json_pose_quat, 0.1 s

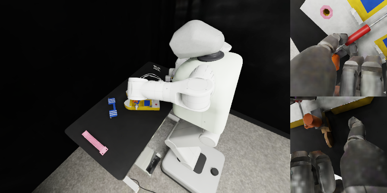R 262 -133 64, 56 49 -67, 79 -55 26, 93, tips -62 -46 199, -62 -158 197, -24 -79 96, -4 -83 91, 16 -88 80. L 312 -55 64, 17 20 -96, 59 -81 -7, 10, tips -40 85 192, -41 103 193, -25 76 100, -5 79 94, 14 83 85. Camera -22 656 935, 36 -57 -74, -84 -54 0
{"right": {"position": [0.262, -0.133, 0.064], "rotation": [0.073, -0.782, -0.470, -0.403], "gripper": 0.093, "thumb": [-0.062, -0.046, 0.199], "index": [-0.062, -0.158, 0.197], "middle": [-0.024, -0.079, 0.096], "ring": [-0.004, -0.083, 0.091], "little": [0.016, -0.088, 0.080]}, "left": {"position": [0.312, -0.055, 0.064], "rotation": [0.072, -0.944, -0.302, -0.113], "gripper": 0.010, "thumb": [-0.040, 0.085, 0.192], "index": [-0.041, 0.103, 0.193], "middle": [-0.025, 0.076, 0.100], "ring": [-0.005, 0.079, 0.094], "little": [0.014, 0.083, 0.085]}}

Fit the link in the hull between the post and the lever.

{"right": {"rotation": [0.073, -0.782, -0.471, -0.402], "gripper": 0.095}, "left": {"position": [0.311, -0.055, 0.062], "rotation": [0.085, -0.943, -0.300, -0.119], "gripper": 0.000, "thumb": [-0.040, 0.084, 0.193], "index": [-0.041, 0.102, 0.193]}}
